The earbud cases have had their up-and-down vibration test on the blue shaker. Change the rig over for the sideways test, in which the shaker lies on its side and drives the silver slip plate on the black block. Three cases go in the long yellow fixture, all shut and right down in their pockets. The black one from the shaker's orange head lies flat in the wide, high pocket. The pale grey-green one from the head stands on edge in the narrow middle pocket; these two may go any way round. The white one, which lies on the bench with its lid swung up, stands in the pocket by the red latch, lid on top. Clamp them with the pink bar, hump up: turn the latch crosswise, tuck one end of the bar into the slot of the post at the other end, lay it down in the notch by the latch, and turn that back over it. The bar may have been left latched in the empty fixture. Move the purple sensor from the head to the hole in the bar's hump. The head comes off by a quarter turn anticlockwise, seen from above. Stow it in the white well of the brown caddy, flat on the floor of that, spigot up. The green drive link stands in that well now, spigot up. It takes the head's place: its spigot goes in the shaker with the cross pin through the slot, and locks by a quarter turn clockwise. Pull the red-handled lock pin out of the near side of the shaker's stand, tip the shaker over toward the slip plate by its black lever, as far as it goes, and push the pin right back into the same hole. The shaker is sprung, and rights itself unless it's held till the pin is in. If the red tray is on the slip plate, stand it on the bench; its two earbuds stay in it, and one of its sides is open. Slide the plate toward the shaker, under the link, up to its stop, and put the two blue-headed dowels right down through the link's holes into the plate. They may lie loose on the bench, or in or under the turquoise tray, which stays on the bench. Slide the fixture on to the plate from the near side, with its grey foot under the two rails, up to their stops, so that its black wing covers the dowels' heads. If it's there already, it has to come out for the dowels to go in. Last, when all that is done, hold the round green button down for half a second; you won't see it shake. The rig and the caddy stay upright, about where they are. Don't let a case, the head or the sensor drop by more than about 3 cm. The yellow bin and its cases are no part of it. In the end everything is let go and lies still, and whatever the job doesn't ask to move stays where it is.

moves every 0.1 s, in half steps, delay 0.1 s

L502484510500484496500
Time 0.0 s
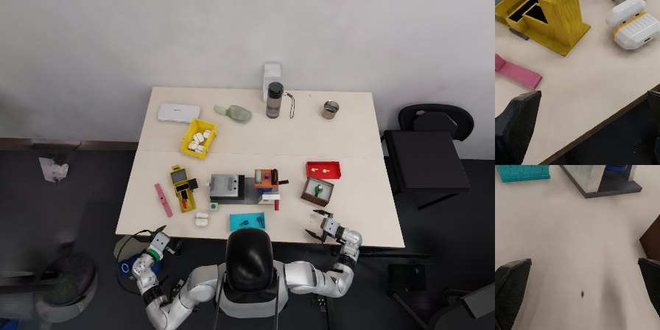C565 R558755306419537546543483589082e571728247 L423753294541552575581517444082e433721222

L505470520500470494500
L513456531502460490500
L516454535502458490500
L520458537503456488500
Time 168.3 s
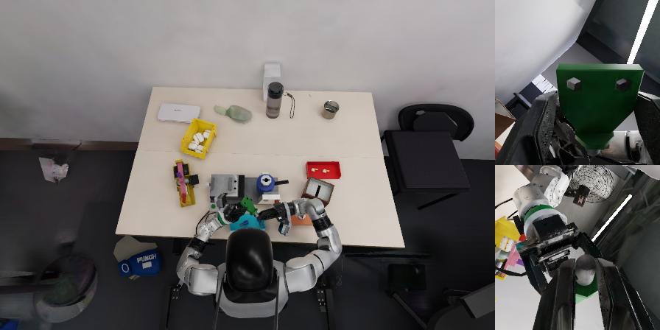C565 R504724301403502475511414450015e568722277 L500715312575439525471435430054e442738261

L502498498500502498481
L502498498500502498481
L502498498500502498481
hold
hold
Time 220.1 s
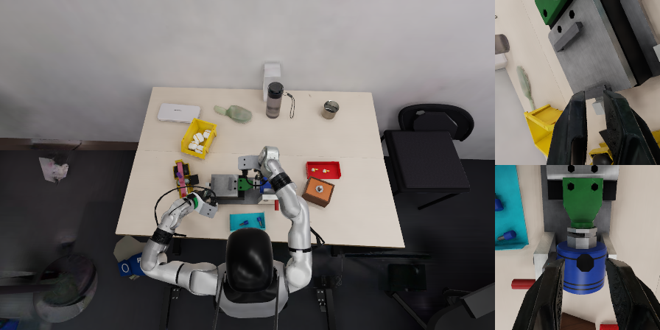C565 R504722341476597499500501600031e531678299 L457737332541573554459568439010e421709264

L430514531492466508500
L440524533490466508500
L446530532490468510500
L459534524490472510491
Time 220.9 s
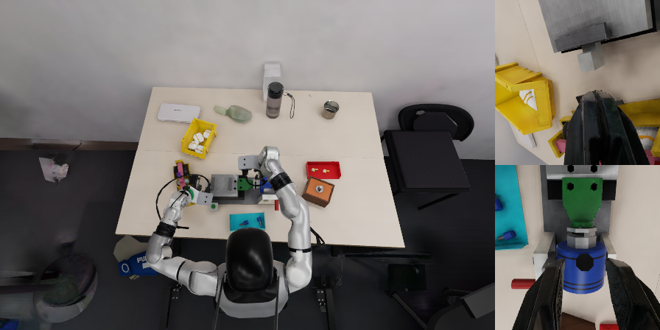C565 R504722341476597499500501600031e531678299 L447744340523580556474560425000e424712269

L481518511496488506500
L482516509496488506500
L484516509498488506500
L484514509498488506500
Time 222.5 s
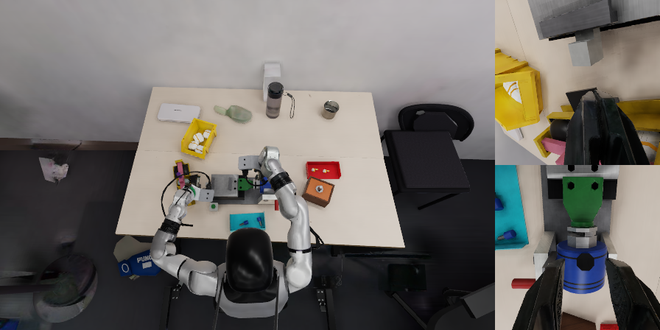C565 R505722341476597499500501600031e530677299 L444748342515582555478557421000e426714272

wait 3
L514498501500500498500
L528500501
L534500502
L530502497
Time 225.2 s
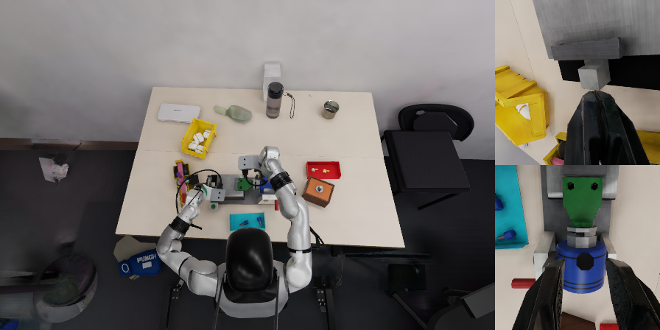C565 R505721341476597499500501600031e532675298 L456748343515582556479558421000e430717275

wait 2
R485492475508500506500 L496500500
R472484451513500513500 L488500499
R459484424511498517500 L480498499
R462522418503490512500 L478486499
R474546423498486508500 L476470503
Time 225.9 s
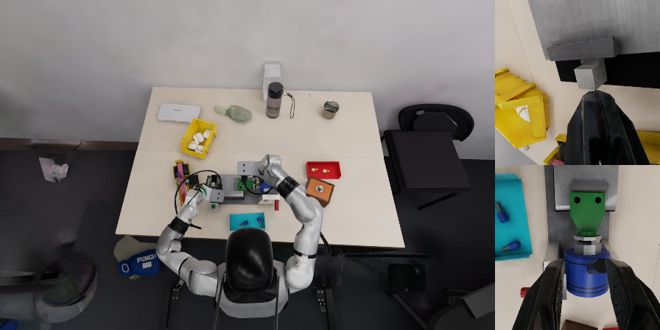C565 R501719333468594508501491600031e540669294 L455748342516582555477557421000e429716275

R481560427498484506500 L480462503
R486540451498488504500 L484472503
R488542453496486504500 L488486501
R490550453494484504500 L490492502
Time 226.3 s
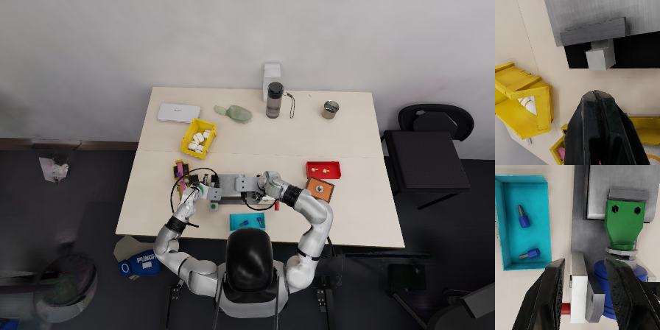C565 R500727324466594505494492600031e547670293 L453744342517582555477557421000e428714275

R491564444492480506500 L488492501
R488542459496484506500 L488494501
R488542461496484506500 L490494502
R490552459496482504500 L494496502
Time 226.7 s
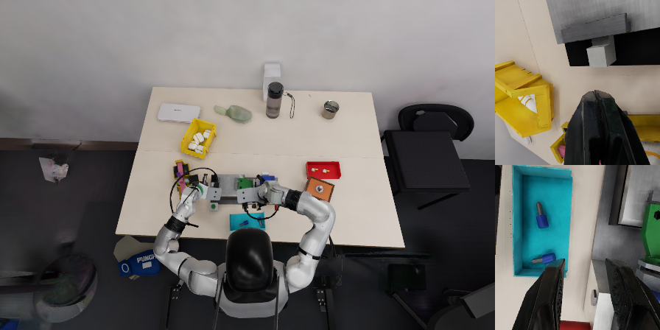C565 R499736317463593499486496599031e549674295 L453743343516582555478558421000e428714275

R492562454494480504500 L496498502
R494544466498484504500e509536512
R491538474498484504500e508534510
R489532479500484504500
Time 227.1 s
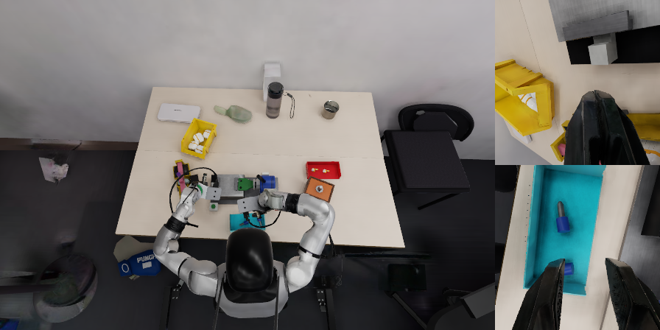C565 R499745310462592491478501598031e550679296 L452743343516582556478558421000e428714275

R489530483502484504500
R489526481500486506500
R493524484500488504500
R491520486500490502500
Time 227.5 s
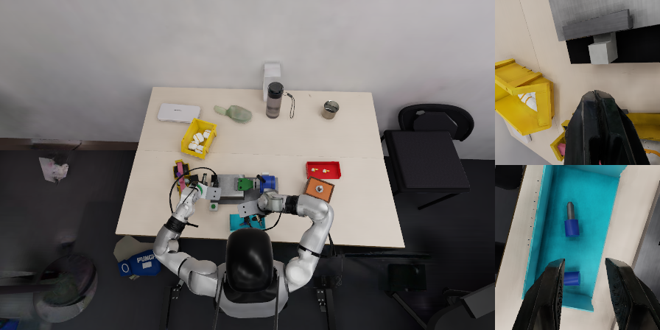C565 R499750308461591489472500596031e551683297 L452743343516582556479558421000e428714275

R491516486500490502500
R493516486498490502500
R495516486498492504500
R493516486498492504500
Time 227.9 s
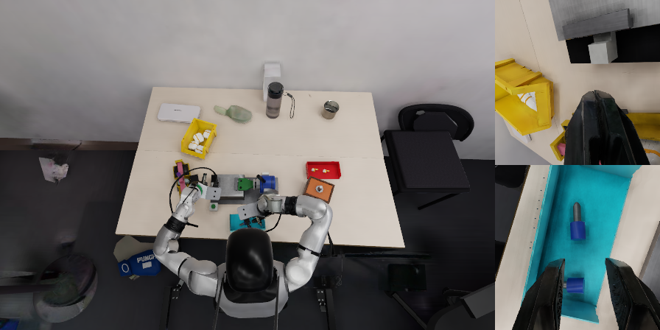C565 R498753306461591487469501595031e550685298 L452743343516582556479558421000e428714275

R492510490500494502500
R492504494500494502500
R494502494
R494502494
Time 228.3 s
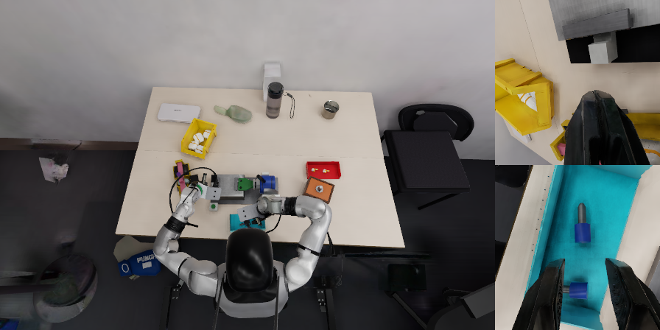C565 R498754306461591486468500595031e550686298 L452743343516582556479558421000e428714275

R496502494
R494502494
R494500494
R494498496
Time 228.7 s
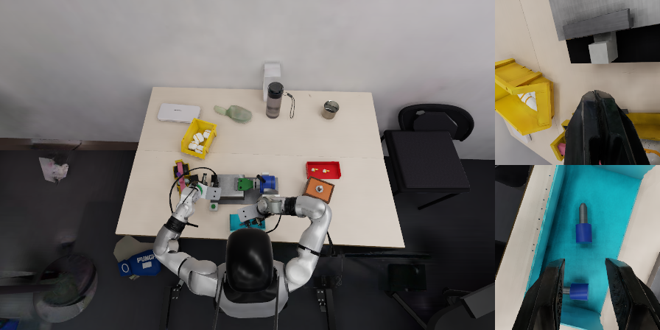C565 R498755305461591485467501594031e550686298 L452743343516582556479558421000e428714275

hold
hold
hold
hold
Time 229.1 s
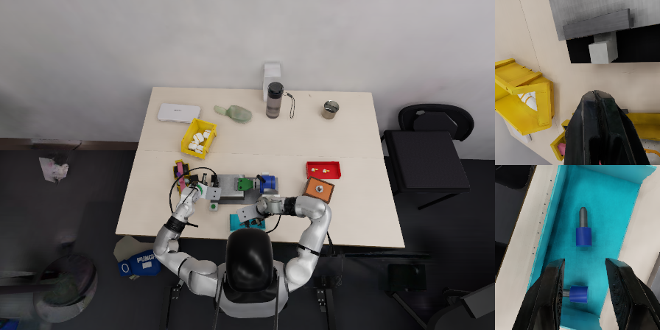C565 R497754305460590485466501594031e550687299 L452743343516582556479558421000e428714275

R494512498500498500500
R490522496500496500500
R488524497
R492520504502498500500
R494518502
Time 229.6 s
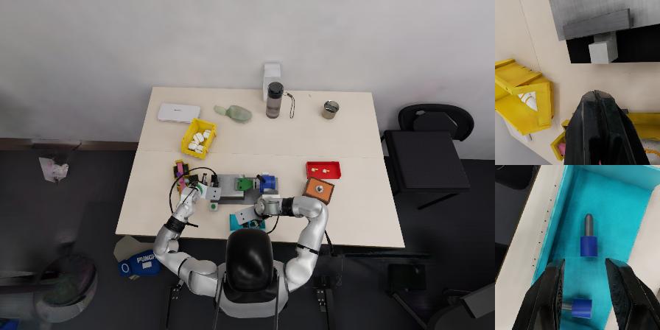C565 R495758303461590483464501593031e548689299 L452743343516582556479558421000e428714275

R496516504
R496516502502500500500
R498512502
R498510502
